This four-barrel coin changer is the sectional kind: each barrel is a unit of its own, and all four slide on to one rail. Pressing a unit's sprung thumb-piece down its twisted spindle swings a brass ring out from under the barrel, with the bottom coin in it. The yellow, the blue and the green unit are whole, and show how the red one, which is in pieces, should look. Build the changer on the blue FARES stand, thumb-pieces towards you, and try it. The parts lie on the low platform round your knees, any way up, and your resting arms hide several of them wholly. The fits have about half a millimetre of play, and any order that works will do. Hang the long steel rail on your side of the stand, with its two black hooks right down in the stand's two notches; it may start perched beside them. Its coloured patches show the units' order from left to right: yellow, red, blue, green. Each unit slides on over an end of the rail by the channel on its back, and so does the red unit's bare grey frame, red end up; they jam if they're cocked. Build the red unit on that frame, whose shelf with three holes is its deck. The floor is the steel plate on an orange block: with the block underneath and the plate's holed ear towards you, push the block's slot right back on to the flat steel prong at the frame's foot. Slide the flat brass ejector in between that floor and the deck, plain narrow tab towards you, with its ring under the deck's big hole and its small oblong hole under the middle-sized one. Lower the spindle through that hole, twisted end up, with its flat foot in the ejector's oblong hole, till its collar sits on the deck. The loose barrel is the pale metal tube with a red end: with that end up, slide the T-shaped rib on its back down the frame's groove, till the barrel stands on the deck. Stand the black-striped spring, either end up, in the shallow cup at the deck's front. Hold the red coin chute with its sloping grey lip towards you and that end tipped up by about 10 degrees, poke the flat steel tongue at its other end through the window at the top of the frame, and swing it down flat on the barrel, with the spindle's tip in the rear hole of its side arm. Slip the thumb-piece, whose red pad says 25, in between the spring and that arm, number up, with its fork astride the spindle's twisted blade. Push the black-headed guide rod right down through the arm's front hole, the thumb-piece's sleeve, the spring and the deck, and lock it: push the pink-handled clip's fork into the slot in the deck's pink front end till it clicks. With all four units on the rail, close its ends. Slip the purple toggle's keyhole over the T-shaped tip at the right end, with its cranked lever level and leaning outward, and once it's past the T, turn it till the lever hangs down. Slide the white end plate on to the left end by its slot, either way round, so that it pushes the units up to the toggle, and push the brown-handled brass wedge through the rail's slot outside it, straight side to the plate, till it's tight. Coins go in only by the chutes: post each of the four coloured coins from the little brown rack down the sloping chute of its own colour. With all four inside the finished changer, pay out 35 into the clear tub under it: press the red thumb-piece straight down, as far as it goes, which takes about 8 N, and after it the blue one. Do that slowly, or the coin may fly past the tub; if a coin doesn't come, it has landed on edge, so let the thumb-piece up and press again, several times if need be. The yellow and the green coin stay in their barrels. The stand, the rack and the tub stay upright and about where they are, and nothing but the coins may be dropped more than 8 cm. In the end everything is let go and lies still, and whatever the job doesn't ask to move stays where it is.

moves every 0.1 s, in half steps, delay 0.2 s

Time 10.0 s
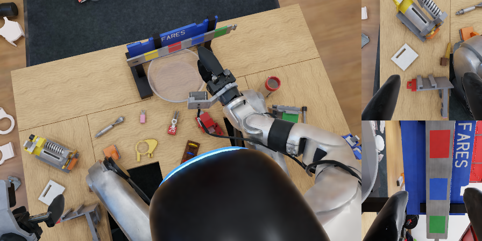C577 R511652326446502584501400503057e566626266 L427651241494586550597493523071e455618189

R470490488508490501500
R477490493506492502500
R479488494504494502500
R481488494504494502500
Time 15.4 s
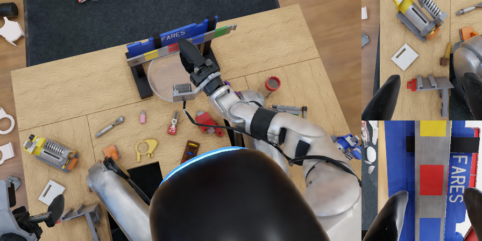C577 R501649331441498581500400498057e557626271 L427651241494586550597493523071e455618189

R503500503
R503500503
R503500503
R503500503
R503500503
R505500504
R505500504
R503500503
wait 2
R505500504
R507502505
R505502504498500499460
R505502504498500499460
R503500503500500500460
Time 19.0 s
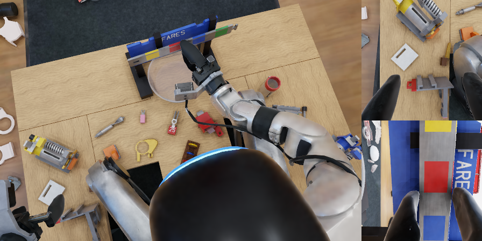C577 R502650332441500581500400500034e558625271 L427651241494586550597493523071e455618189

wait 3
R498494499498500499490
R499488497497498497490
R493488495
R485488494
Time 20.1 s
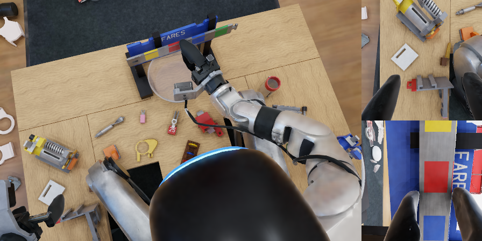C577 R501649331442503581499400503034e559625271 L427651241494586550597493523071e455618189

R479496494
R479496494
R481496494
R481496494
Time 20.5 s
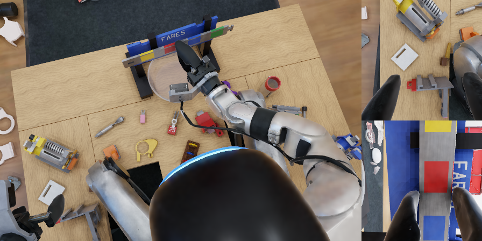C577 R498649330441503581499400503034e557626271 L427651241494586550597493523071e455618189

R479496494
R479498494
R485496494
R491496496
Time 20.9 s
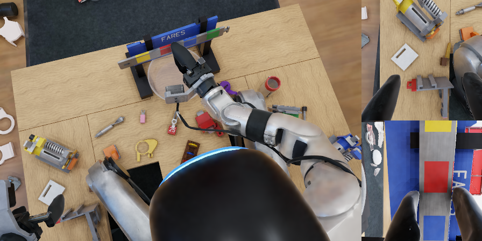C577 R496649329441503581499400503034e555626271 L427651241494586550597493523071e455618189

R493496497
R493496497
R493496497
R493496497
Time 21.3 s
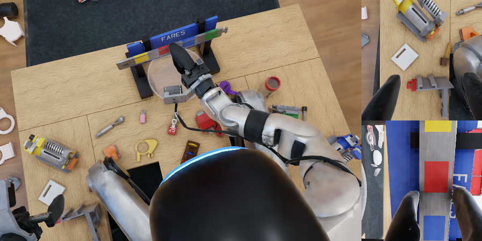C577 R496649329442503581499400503034e555626271 L427651241494586550597493523071e455618189

R493496497
R493496497
R494496498
R496496498
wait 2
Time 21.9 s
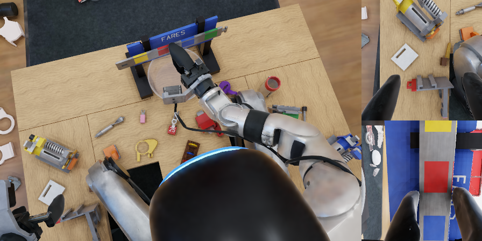C577 R495649329441502581498400502034e555626271 L427651241494586550597493523071e455618189

hold
R496498498
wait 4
R498506499
R498512499497500501490
R501512503
R503514503
R502518501
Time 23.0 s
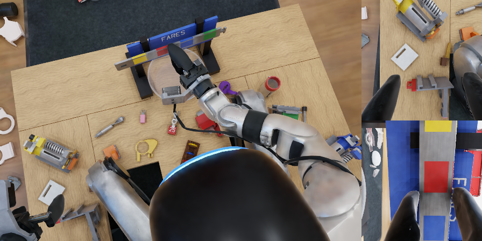C577 R495649329441502581499400501034e554626270 L427651241494586550597493523071e455618189

R504520502
R504518502
R504518502
R502520501
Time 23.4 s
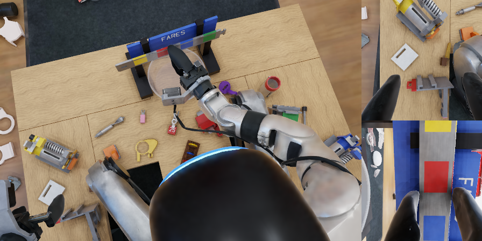C577 R495651329441501581499400501034e553627270 L427651241494586550597493523071e455618189

R502520501
R502516501494502498490
R500500500500500500490
hold
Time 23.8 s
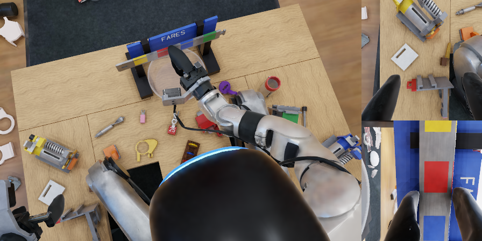C577 R495651329441499581500400499034e552627270 L427651241494586550597493523071e455618189

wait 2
R503504499496500498490
R504508500493500497490
R504512500493500497490
R504516500
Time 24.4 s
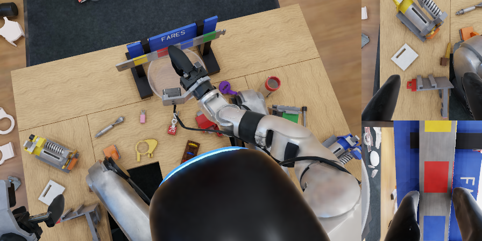C577 R495651329441500581500400500034e552627270 L427651241494586550597493523071e455618189

R504518500
R503520499
R502514501
R502512501
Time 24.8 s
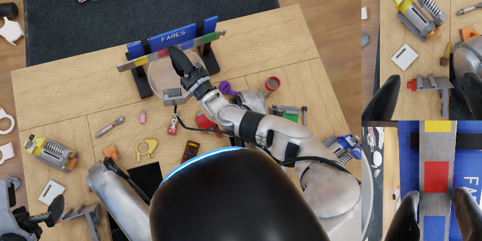C577 R495653329441501581499400501034e552627270 L427651241494586550597493523071e455618189

R503512499
R503512499
R503510499
R503512499
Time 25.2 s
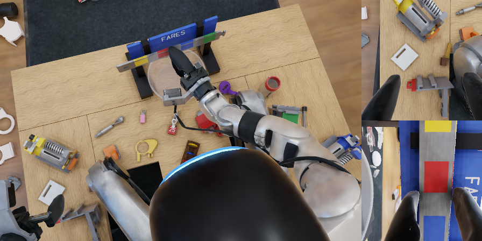C577 R495653329441500581500400500034e551627270 L427651241494586550597493523071e455618189

R503512499
R503510499
R503510499
R503512499
R503512499
R503510499
R503512499
R503510499
R503510499
R503512499
R503510499
R503512499
R503510499
R503512499
R503512499
R503512499
R503512499
R503512499
R503510499
R500506500498500499490
R500502500
R500502500500500500520
R500502500498500499520
R500504500498500499516
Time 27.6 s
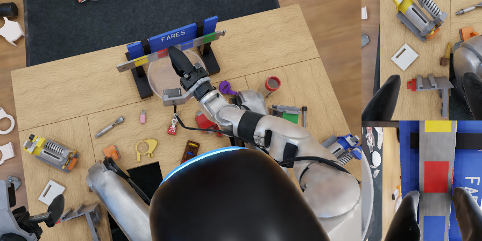C577 R495653329441500581500400500036e551627270 L427651241494586550597493523071e455618189

R505510498
R507510499
R507510499
R507512499
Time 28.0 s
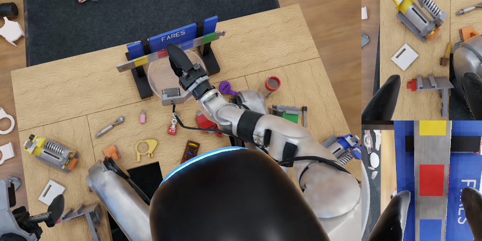C577 R494652329440499580501400499052e551627270 L427651241494586550597493523071e455618189

R508512501
R508512501
R509512499
R509512499
R508512501
R508512501
R509514499
R509512499
R509512499
R507512499
R509512499
R509512499
R509512499
R509514499
R509512499
R506510500
R506510500
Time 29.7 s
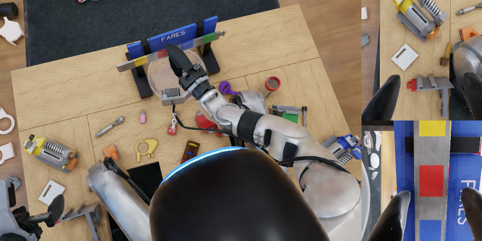C577 R494652329440499580501400500052e551627270 L427651241494586550597493523071e455618189

R506510500
R506510500
R506510500
R504510500
R504510500
R504508500
R504506500
R503508497
R503508497
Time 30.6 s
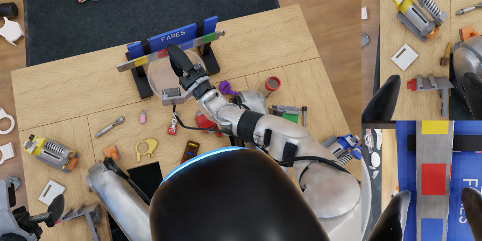C577 R495652329440500580501400500052e554627269 L427651241494586550597493523071e455618189

R504508500
R504508500
R525508476
R543508453499502497500
R538502451
R541490480509500489519
R558486506514502477519
R561490514514504476511
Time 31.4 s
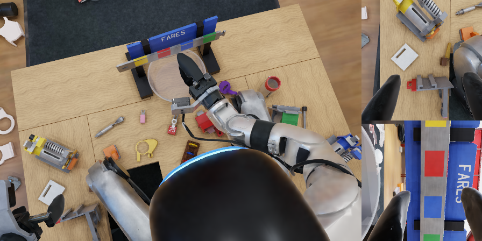C577 R501652324441500581499400499060e560628267 L427651241494586550597493523071e455618189

R559488513514504476500
R565486516516504472500
R559488515513504473500
R556484512513502473500
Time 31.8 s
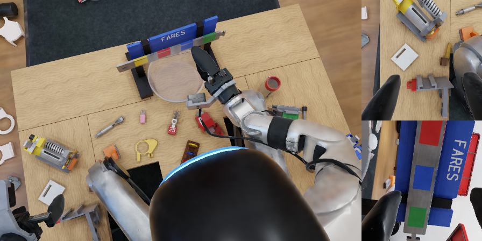C577 R513648328443500582483402488071e568624268 L427651241494586550597493523071e455618189

R564478513515504469500
R555482509512504475500
R553476509515504474500
R561468510517504468500
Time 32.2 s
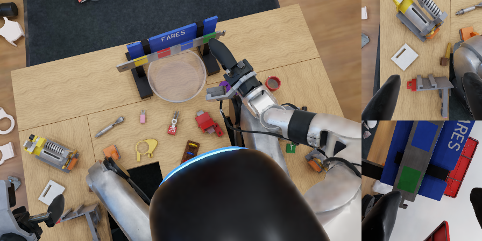C577 R523643331444501583466408478071e576617269 L427651241494586550597493523071e455618189

R572458510520504461500
R565454505520502461500
R565458501519504460500
R568462498516506457500
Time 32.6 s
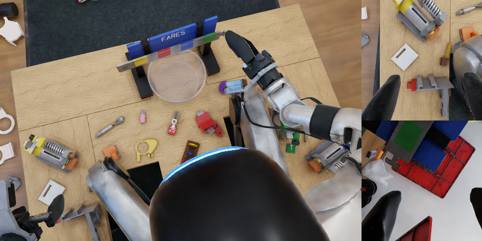C577 R534635332445503583447422467071e583607269 L427651241494586550597493523071e455618189

R577482492505510457500
R584500489495514459500
R559508492494512474500
R559518492488514478500
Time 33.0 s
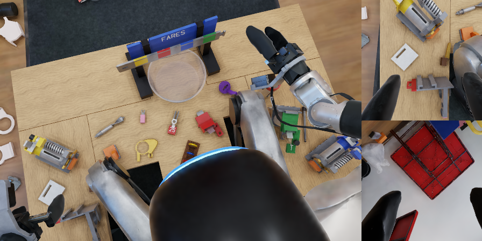C577 R545631331449512585430437467071e588598267 L427651241494586550597493523071e455618189

R571530490481520477500
R567530490483518478500
R564538485481520484500
R572546482476522484500
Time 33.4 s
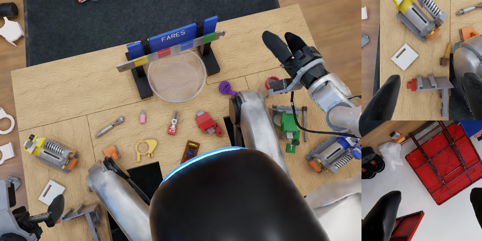C577 R555635329458525587420444478071e590592265 L427651241494586550597493523071e455618189

R570542483478522485500
R568542480476522486500
R575548475473524487500
R571544475476522486500
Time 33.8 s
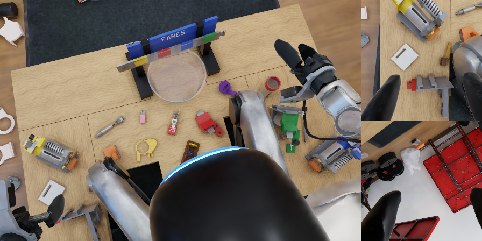C577 R564641326469539587415448493071e591589264 L427651241494586550597493523071e455618189

R570544470477522488500
R575544466475524488500
R572540467476522486500
R572538462476524486500
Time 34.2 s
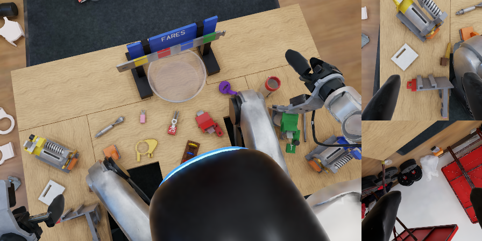C577 R573648321481551584413452510071e591587263 L427651241494586550597493523071e455618189

R578540456473526487500
R573536459475524488500
R573534454476524486500
R578534447474524485500
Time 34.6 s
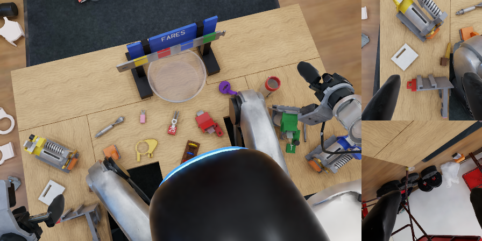C577 R581653316491562578413457524071e591585262 L427651241494586550597493523071e455618189

R574528450476522486500
R574526446476524486500
R577526439474526485500
R574524442476524486500
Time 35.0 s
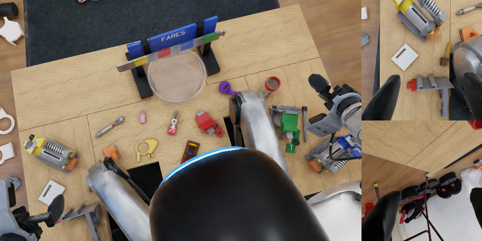C577 R590658308504572569415466541071e591584261 L427651241494586550597493523071e455618189

R571520438474524485500
R574520429472526484500
R568516433474524485500
R564516427474526485500
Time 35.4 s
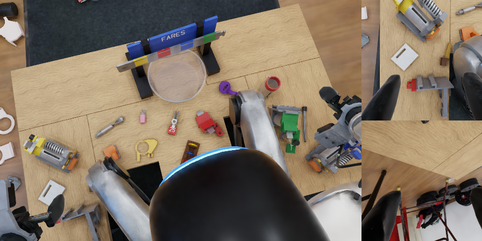C577 R598661300514579559419475553071e591583261 L427651241494586550597493523071e455618189

R567516421472526484500
R561512425474524485500
R554512421472524489500
R552514411470526490500
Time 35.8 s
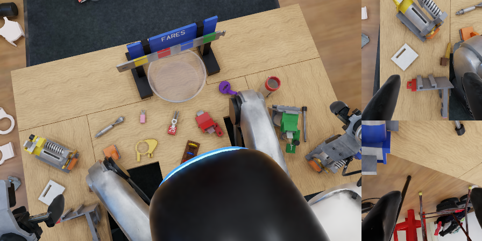C577 R604664290524586546426486565071e591582261 L427651241494586550597493523071e455618189

R548514414471524490500
R523522418474520496500
R497532419473516502500
R480540412473514508500
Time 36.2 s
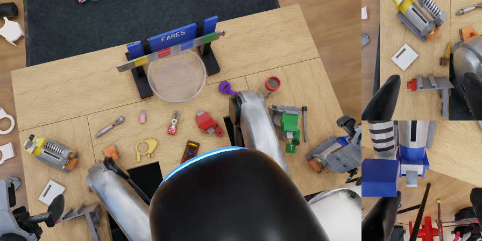C577 R607666282529589535432494573071e592581260 L427651241494586550597493523071e455618189

R473540413473512513500
R459544416473510519500
R443548416470508525500
R433552414471506529500
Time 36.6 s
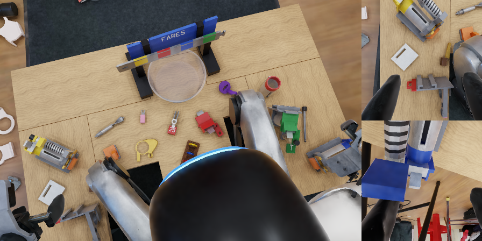C577 R610667280536588531436499577071e592583259 L427651241494586550597493523071e455618189

R426552416471506534500
R454534434478506521500
R504508465490504498500
R508506469491504496500
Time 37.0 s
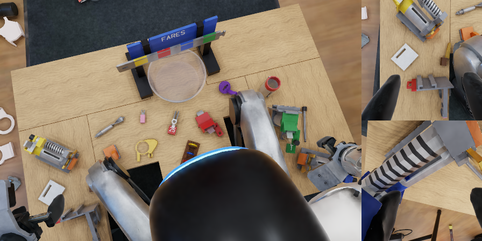C577 R595675269517597519438496579072e593587258 L427651241494586550597493523071e455618189

R510506470491502496500
R510506470491502496500
R507506468490502498500
R508506469490502498500
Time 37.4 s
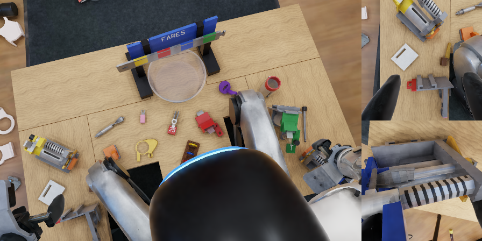C577 R594676268516597518439496579072e594588258 L427651241494586550597493523071e455618189

R512504470491502496500
R514502471491502496500
R514502471491504496500
R513502473491504496500
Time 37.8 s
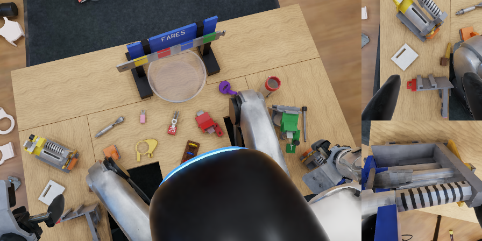C577 R593676268516597518438496579072e594588258 L427651241494586550597493523071e455618189

R513502473491504496500
R514502471491502496500
R516502472491502496500
R515502474491502496500
R515502474491504496500
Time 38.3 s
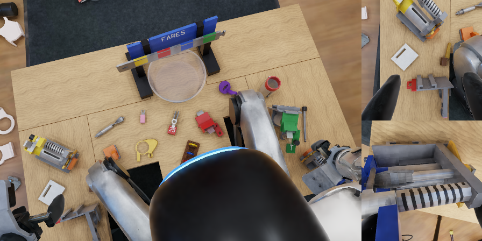C577 R593676268516597518438496579072e593587258 L427651241494586550597493523071e455618189

R516502472491504496500
R516502472491504496500
R515502474493502497500
R515502474493502497500
R515502474493502497500
R514502476493502497500
R512492486494502498500
R510482497498500499500
R514458497
R522438494
R526424485496506494500
R524422478493508495500
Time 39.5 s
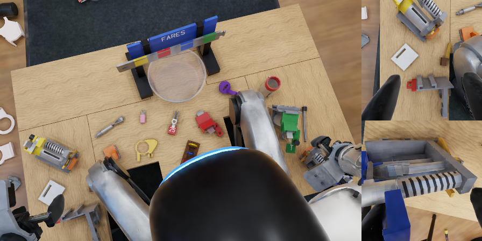C577 R593670271514597520436493577072e591581260 L427651241494586550597493523071e455618189

R540444456479514487482
R554468438467520480482
R562488422460524475490
R569488422459524468500
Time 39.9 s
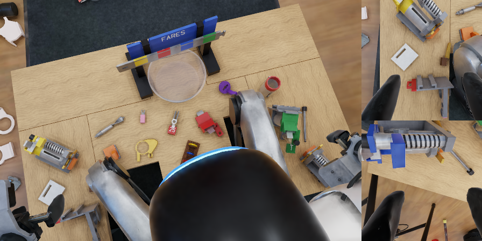C577 R595659269517598514438499579056e585570263 L427651241494586550597493523071e455618189

R569484427460524466500
R564480427459524468500
R558474427458524470500
R554470425458522470500
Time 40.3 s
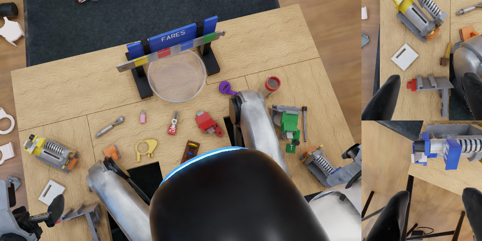C577 R604657257533594487451529582054e584569264 L427651241494586550597493523071e455618189

R550466425458522470500
R549462427456522469500
R544456429456522471500
R539450432456522471500
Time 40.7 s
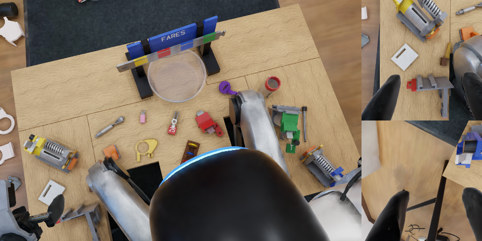C577 R608654249541584466462550578054e584570264 L427651241494586550597493523071e455618189

R534446434455520473500
R529444434455520473500
R521444437453516477500
R515444441452514480500
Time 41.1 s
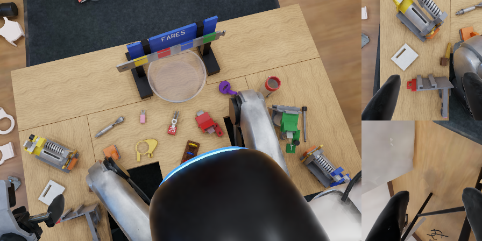C577 R612648240547568444476571566054e585571264 L427651241494586550597493523071e455618189

R509448452451508487500
R506450459450502490500
R502462473453492498500
R503472482456484506500
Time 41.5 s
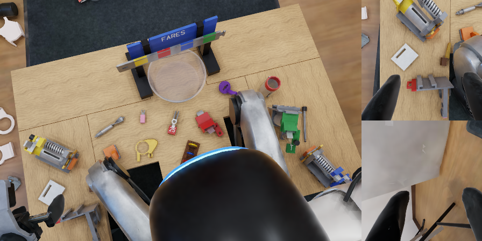C577 R610641233546549426482587546054e587573263 L427651241494586550597493523071e455618189

R501488492465478512500
R500496500470474516500
R498506506473470517500
R499510508477470519500
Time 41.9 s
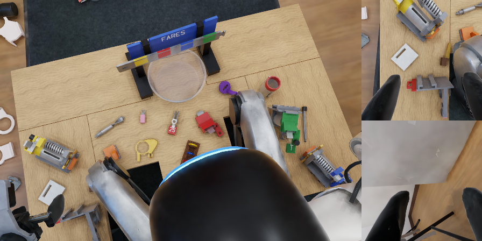C577 R608641233552540424468591525054e589577261 L427651241494586550597493523071e455618189

R498514510481468520500
R497514512484468519500
R495518513484466519500
R492520514485466520500e501524507
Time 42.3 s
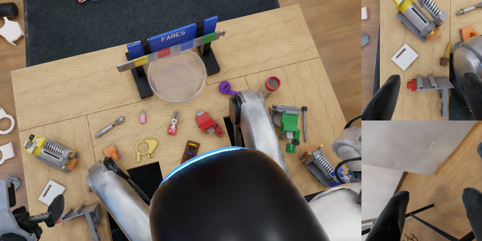C577 R604646238561544434447585508054e592583261 L427651241494586550597493523071e455618189

R491520516487466521500e497520512
R495516507484466517500
R494516498482466517500
R490520509486464518500
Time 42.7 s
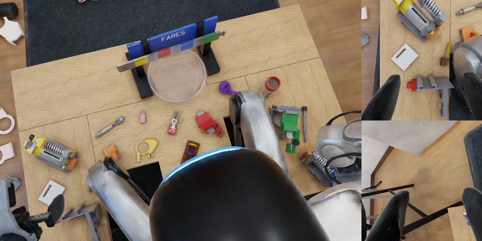C577 R600652244566553447434574492054e592588261 L427651241494586550597493523071e455618189

R487520516489464517500
R486520518491464516500
R484520519493464517500e491518516
R483520521494462515500e488514519
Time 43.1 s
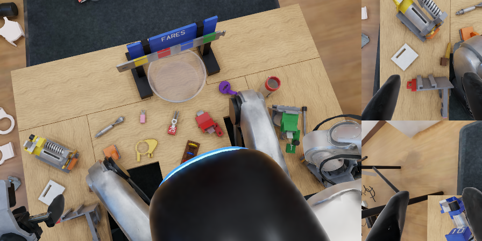C577 R594657250568563462427564474054e591593263 L427651241494586550597493523071e455618189

R481520516494462515500
R481520510492464514500
R475520518497462514500
R473520524498462514500
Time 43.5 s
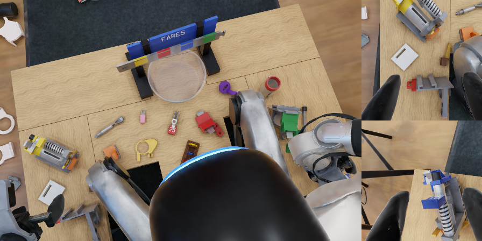C577 R588662257566572479428554457054e589597266 L427651241494586550597493523071e455618189

R493528517499468508500e488514513
R512534507498478504500e492508510
R525534497496486498500
R534528486495494496500
